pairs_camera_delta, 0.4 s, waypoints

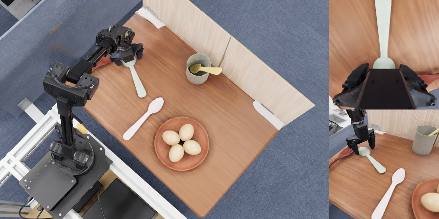R -107 -152 1269, 4 29 96, -94 35 -6, 50. Camera 1210, -2 -25 -97

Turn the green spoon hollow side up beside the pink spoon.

position x=+0 y=+4 z=+11 rotation rx=-0.2 ry=-0.1 rz=-0.1 grip=+1
